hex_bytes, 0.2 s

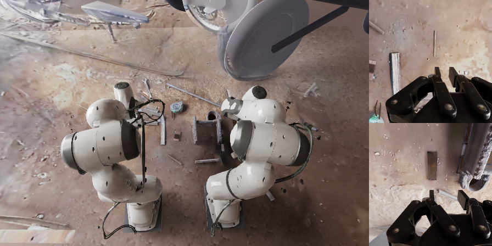R 340 1087 640, -1 97 26, -100 0 -1, 53. L -287 1110 535, 0 98 -20, -100 0 -1, 24. Camera 1269, 1 89 46, 100 -1 0

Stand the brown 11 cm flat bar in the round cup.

87C7D48FB80282A7FF6788297F09027F989980ABB5
